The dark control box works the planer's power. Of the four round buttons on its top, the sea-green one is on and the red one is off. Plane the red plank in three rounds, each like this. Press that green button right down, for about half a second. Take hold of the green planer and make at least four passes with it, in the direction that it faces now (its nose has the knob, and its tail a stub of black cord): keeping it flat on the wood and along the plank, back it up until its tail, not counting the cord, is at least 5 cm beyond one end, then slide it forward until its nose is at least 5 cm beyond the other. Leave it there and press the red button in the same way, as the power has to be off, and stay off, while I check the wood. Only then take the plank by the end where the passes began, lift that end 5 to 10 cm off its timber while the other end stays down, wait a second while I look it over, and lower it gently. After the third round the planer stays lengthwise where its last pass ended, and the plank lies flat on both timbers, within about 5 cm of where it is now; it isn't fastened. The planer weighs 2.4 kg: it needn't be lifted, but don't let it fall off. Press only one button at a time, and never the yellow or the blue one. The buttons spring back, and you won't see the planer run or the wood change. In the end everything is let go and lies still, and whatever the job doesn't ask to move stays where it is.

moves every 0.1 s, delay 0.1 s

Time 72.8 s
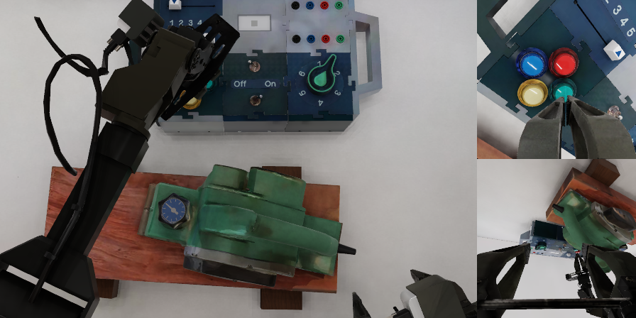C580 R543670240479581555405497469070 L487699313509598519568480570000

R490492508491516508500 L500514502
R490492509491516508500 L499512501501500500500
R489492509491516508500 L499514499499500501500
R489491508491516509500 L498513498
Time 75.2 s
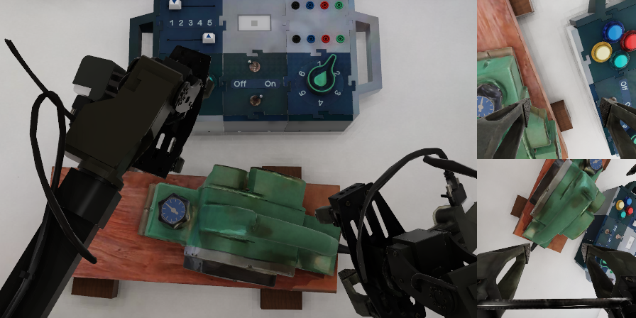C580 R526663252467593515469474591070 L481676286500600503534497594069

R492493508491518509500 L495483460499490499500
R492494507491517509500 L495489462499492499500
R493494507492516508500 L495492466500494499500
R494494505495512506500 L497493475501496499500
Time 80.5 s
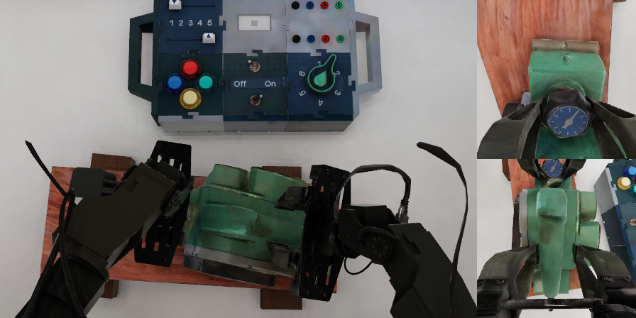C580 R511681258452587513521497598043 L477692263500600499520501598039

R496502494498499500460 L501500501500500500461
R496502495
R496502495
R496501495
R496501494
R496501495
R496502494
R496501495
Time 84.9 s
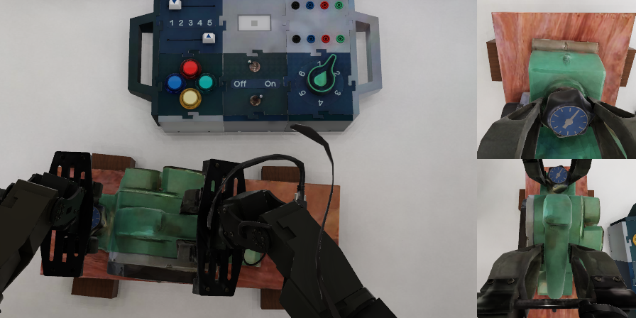C580 R478679257450586505509500600032 L445691261500600501508499600040

R449474507506498506490 L455492505503498500490
R449473506507497506490 L454491505503498500490
R449473505506497506490 L455491505503498500490
R460473504506497506490 L467491504503498500490
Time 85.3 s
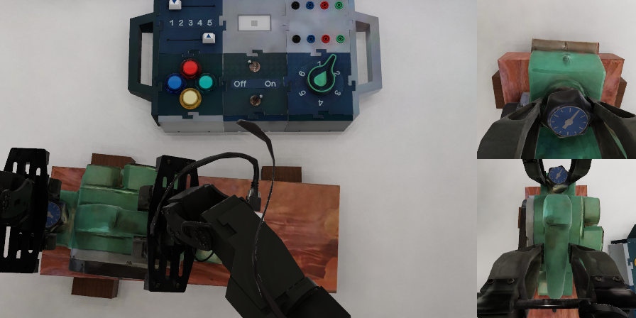C580 R464679258449586505509500600032 L432691262500600501508499600040

R466473503506497505490 L472491503503498501490
R468473503506497505490 L474491503503498501490
R473473502506498505490 L479491503503498501490
R484479502505498504490 L488494501502498500490
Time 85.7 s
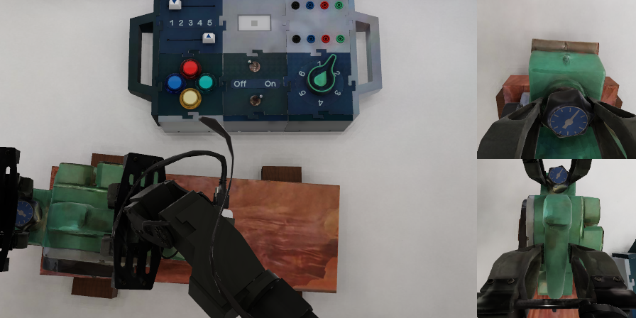C580 R457679259449586504509500600032 L424691262500600501508499600040

R491484501504498503490 L495496499
R494486502504498502490 L497498498501499500490
R495489502504498502490 L497499498500499500490
R496492502503498501490 L498500497
R497493502503498501490 L498501497
R498496502503498501490 L498502496499499499490
R498498502502498500490 L499502496
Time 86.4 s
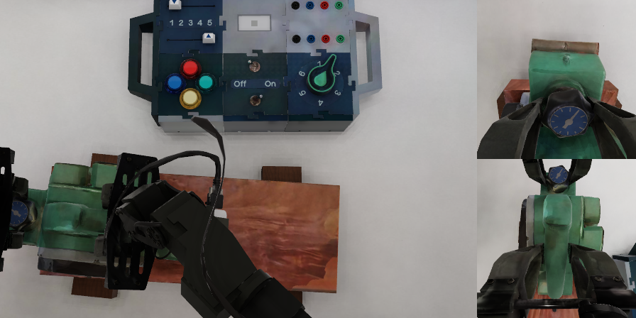C580 R457679259450586504509500600032 L424691262500600501508499600040

R500500502 L499504495
R500501502 L499504495498499500490
L499504495
L499504495
R500500501502498500490 L500505495
R500500501502498500490 L499504495
L499504495
L499504495
R500500501502498500490 L499504495
R500500501502498500490 L499504495
R500500501502498500490 L499504495
L499504495
R500500501502498500490 L499504495
L499504495
R500500501502498500490 L499504495
R498487505504499502490 L502494500501500499490
R497473508506499505490 L505485505504500499490
R507475508506500505490 L514487503503500499490
R517477508506500504490 L524488502503500498490
R530478506505500503490 L537488501503500498490
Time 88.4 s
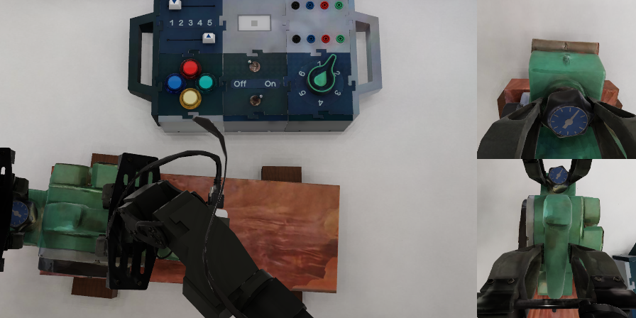C580 R458679259449586504508500600032 L426691262499600500507500600040

R537478505505500503490 L546489499503500498490
R541479504505500504490 L550488499503500498490
R541479504505500504490 L550488499504501498490
R537480504505501504490 L546489500503501497490
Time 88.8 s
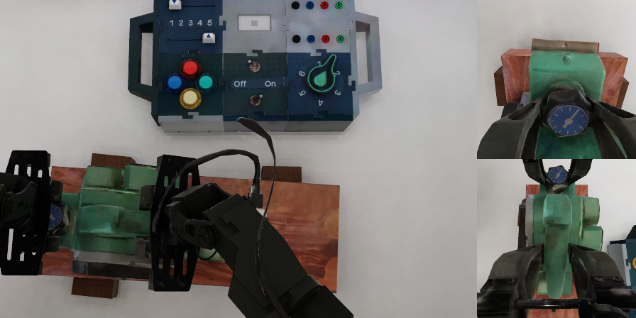C580 R472679258450586504506499600032 L440691260500600500505500600040

R537479504505501504490 L546489500503501497490
R538480504505502504490 L548490500503501497490
R536481504505501503490 L546490500503501498490
R536480504505501504490 L547490499503501498490
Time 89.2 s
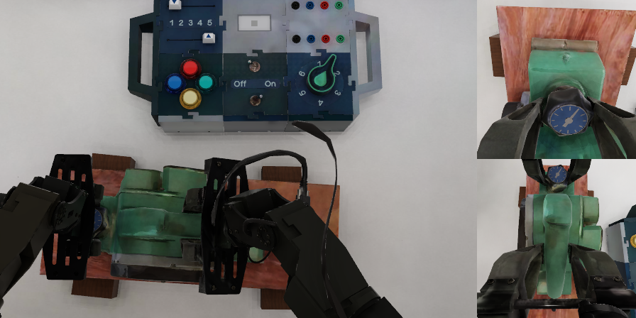C580 R486679257450586505506498600032 L453691259500600501505499600040

R538480504505501504490 L548489499502501498490
R536481504505502503490 L546489499502501497490
R536483503504501503490 L546489499502501497490
R538484503504501503490 L547489498503501497490
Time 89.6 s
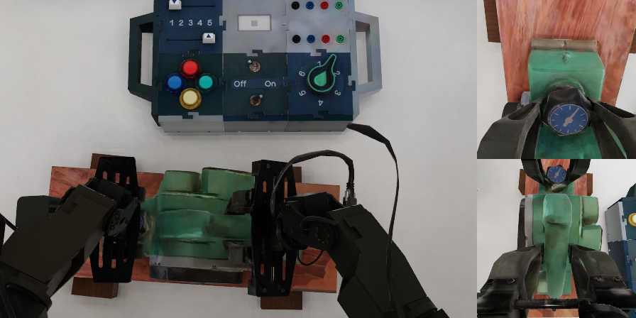C580 R499679257449586505506498600032 L466691258500600500505500600040

R537485502505501502490 L547488498503501497490
R538486502505501502490 L548488498502501497490
R540488502504501502490 L548488498502501497490
R538488503504501502490 L547487498503500497490
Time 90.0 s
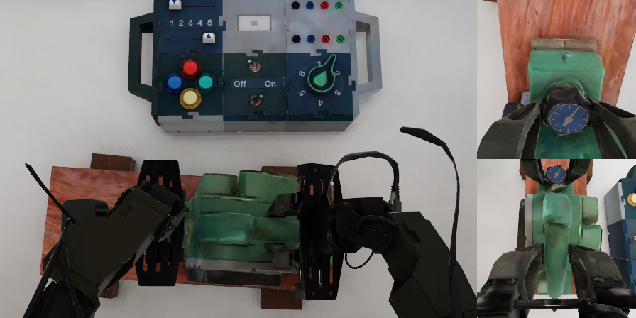C580 R512679256449586505505497600032 L480691257500600500505500600040

R538489502504501501490 L547486497503500497490
R540490502504501501490 L548486497502501497490
R536491501503500501490 L544486497502501496490
R531492502 L539486497502500496490
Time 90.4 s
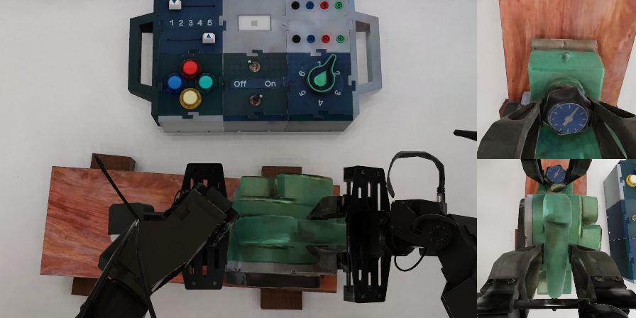C580 R526679255449586505504497600031 L493691256499600500504500600040

R505490502503500501490 L512487502502499498490
R483487502503500502490 L488489507502498499490
R478488502503500503490 L482490508
R465486503503499503490 L472489507
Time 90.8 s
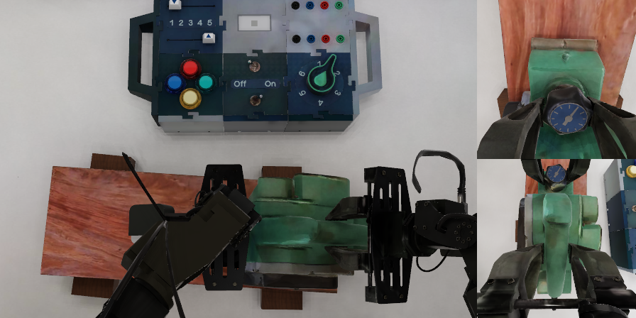C580 R527679255450586505505497600031 L495691256500600500504500600040

R456485505503499504490 L461489508502498499490
R447484506504499504490 L454489509502498499490
R445483507504499504490 L451489509503497499490
R448482507504498504490 L454489509503497499490
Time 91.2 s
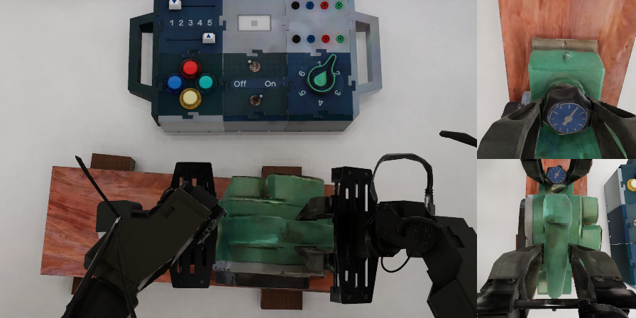C580 R515679255449586505506497600032 L482691257500600499505501600040

R449482507504498504490 L455490508503497499490
R448480508505499504490 L454490508503498499490
R448479507505499504490 L455490509503498499490
R448479507505499505490 L454490508503498499490
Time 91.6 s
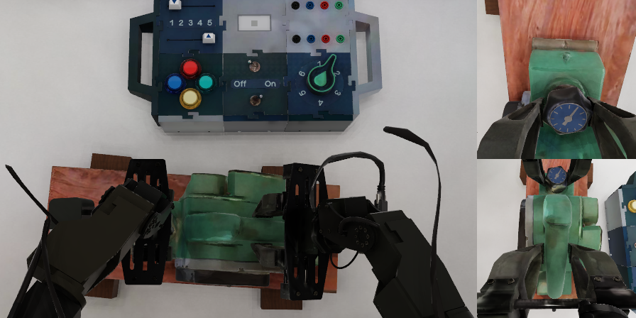C580 R501679256449586505506498600032 L469691258500600499505501600040

R447478507505498505490 L453491508503497499490
R448478506505498505490 L455491507504497499490
R447477506504498504490 L454491507503497500490
R446477505504499504490 L453491507503498500490
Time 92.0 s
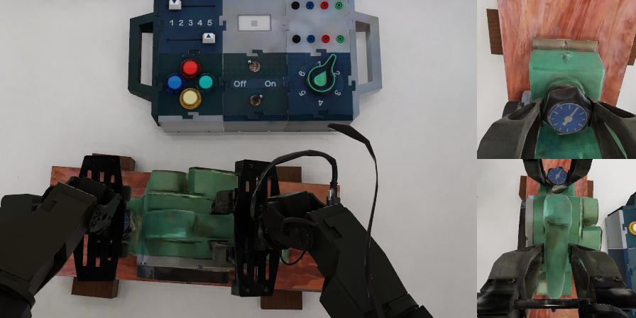C580 R488679257449586504505498600032 L455691259500600500504500600040

R448477505504499505490 L454491507504498500490
R447476504504498506490 L454491506504498500490
R446476503504498505490 L453491506503498500490
R448476502504498505490 L454491506503498500490
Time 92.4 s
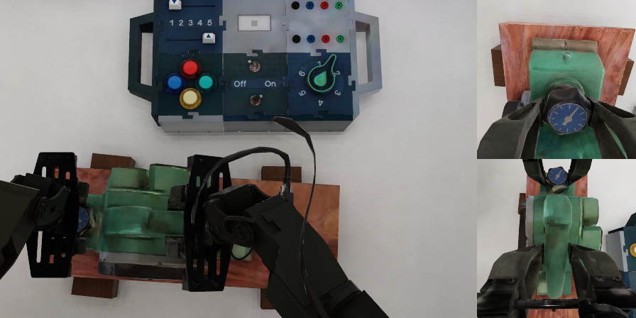C580 R474679258449586504505498600032 L441691260500600500504500600040

R448476501504498505490 L454491506503498501490
R449475501504498505490 L455491506504498501490
R460474500504498505490 L467491505504498500490
R465475500504498505490 L472491504504498500490
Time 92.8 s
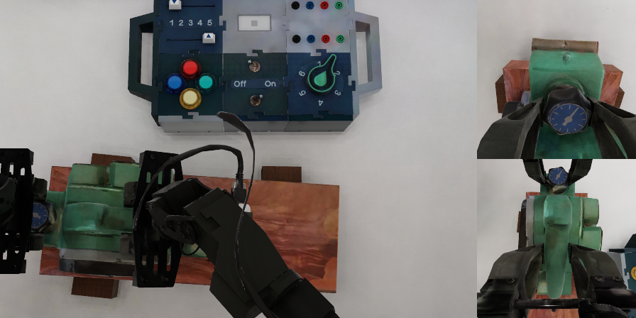C580 R461678259449586504505499600032 L429691261500600501505499600040

R467475500504499505490 L473491504503498501490
R472475499504499506490 L479490504503498501490
R482481498503499504490 L488493502
R490485498503498503490 L495496500502499500490
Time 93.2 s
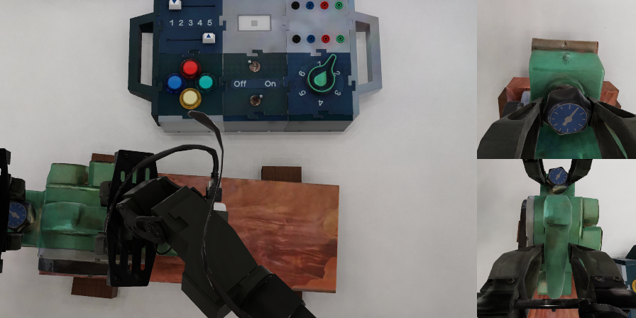C580 R456678259449586504505499600032 L424691261500600501504500600040

R493489498502498502490 L496497500501499500490
R494492499502499501490 L497499499
R495493499502499501490 L497500498500499499490
R495495499 L498501498
R496497499501499500490 L498501498
R497499498 L498502497499499500490
R498501499500499499490 L499503496
R499503498 L499504496
R498502498 L499504496
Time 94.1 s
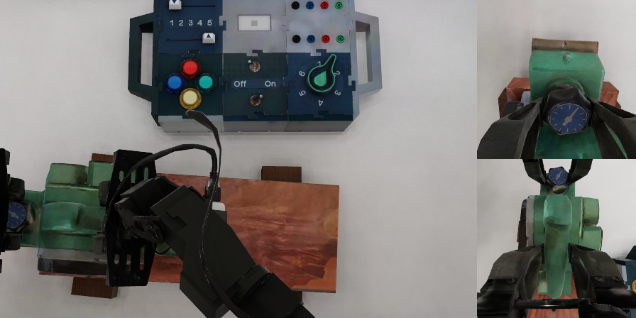C580 R456678259450586503504499600032 L424691261500600501504499600040

R499503498 L499504496
R499502498 L500504496
R499502499 L499504496
R499502498 L499504497
R499502498 L499504497
R498502498 L499504496
R498502498 L499504496
R499502498 L499504496
R499503498 L499504496
R499502499 L499504496
R498502499 L499504496
R498502498 L499504496
R498488502502500502490 L502495500501499499490
R497475506504501504490 L505486504503500499490
R506477506504501504490 L515487503503500499490
R517478506504501504490 L524488502503500498490
R530479505504501503490 L538488501503500498490
R538479504504501503490 L548488500504501498490
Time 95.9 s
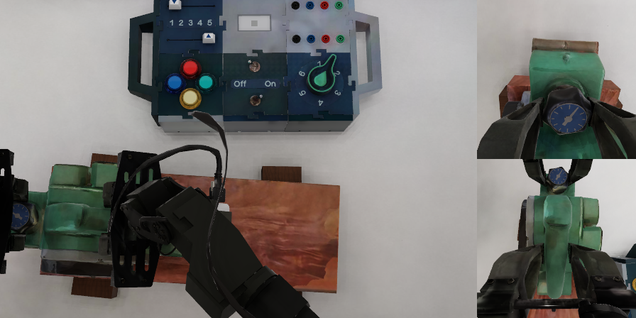C580 R460678259449586503504499600032 L428691261499600500503500600040

R542479504504501503490 L551489500503501497490
R541480502504501504490 L551489499503501497490
R537481502504501504490 L547489500503502498490
R537481503505502504490 L547489501503502498490
